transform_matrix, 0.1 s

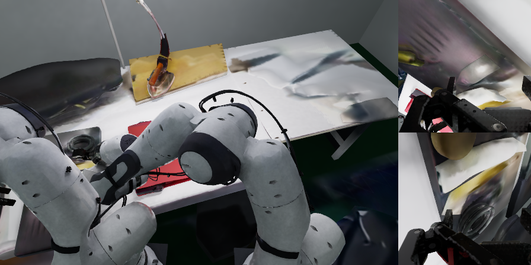R 344 453 117, 21 70 -68, -17 71 68, 88. L 188 691 99, 15 -54 -83, 58 73 -37, 88. Camera -103 -2 957, 58 3 -81, 5 -100 0
right matrix: -0.963 -0.173 0.206 0.344 0.021 0.714 0.699 0.453 -0.268 0.678 -0.684 0.117; gripper: 0.088
left matrix: -0.801 0.578 0.154 0.188 0.422 0.728 -0.540 0.691 -0.424 -0.368 -0.827 0.099; gripper: 0.088

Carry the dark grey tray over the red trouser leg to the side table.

right matrix: -0.963 -0.173 0.206 0.343 0.022 0.713 0.701 0.456 -0.268 0.680 -0.683 0.108
left matrix: -0.802 0.578 0.154 0.189 0.422 0.729 -0.540 0.688 -0.424 -0.368 -0.828 0.090
